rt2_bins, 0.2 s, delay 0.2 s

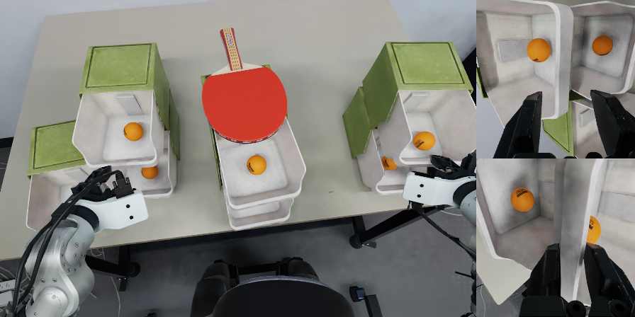R 309 -331 180, 79 -4 -62, 62 5 78, 19. L 256 265 214, 80 -1 -60, -60 -8 -80, 40. Camera 67 42 694, 44 0 -90, 1 -100 0

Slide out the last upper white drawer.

0 125 128 130 128 129 128 138 128 128 128 128 128 128 136
